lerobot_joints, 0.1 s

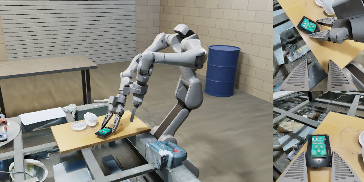R joints -13 7 -71 -54 71 -40 -27, 643 245 29, 54 41 -74, 57 -82 -3, 83. L joints -16 74 84 -99 -85 79 -12, 499 316 128, 14 -24 -96, -47 -87 15, 66. Camera 984 1676 823, -33 -88 -34, -94 35 0
{"right_j1.pos": -13.5, "right_j2.pos": 7.0, "right_j3.pos": -70.6, "right_j4.pos": -53.8, "right_j5.pos": 71.2, "right_j6.pos": -40.5, "right_j7.pos": -27.2, "right_grip.pos": 69, "left_j1.pos": -15.7, "left_j2.pos": 74.3, "left_j3.pos": 83.5, "left_j4.pos": -99.4, "left_j5.pos": -85.5, "left_j6.pos": 79.3, "left_j7.pos": -12.5, "left_grip.pos": 55}

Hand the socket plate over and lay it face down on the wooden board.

{"right_j1.pos": -13.4, "right_j2.pos": 8.0, "right_j3.pos": -72.0, "right_j4.pos": -52.1, "right_j5.pos": 69.6, "right_j6.pos": -38.9, "right_j7.pos": -26.1, "right_grip.pos": 57, "left_j1.pos": -22.1, "left_j2.pos": 74.7, "left_j3.pos": 90.1, "left_j4.pos": -105.4, "left_j5.pos": -83.8, "left_j6.pos": 79.4, "left_j7.pos": -8.8, "left_grip.pos": 50}
